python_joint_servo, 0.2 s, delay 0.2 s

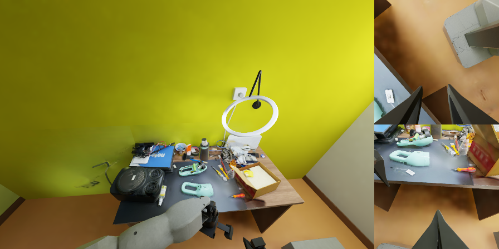R joints 48 -9 3 123 -2 -15 2, 308 -197 132, 85 14 -50, 17 -99 0, 0. L joints 28 28 -69 -103 -41 36 80, 355 -52 102, -9 -16 -98, -88 47 1, 37. Torso joints -178. Base. Camera 150 59 870, 83 1 -56, 1 -100 0
right.servo_j([0.839, -0.153, 0.045, 2.148, -0.041, -0.255, 0.044])
right.gripper.move(0.000)
left.servo_j([0.480, 0.482, -1.200, -1.799, -0.712, 0.637, 1.401])
left.gripper.move(0.037)
torso.move(-0.178)
base.move(0.000, 0.000, 0.000)

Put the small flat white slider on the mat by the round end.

base.move(0.019, 0.003, -0.007)
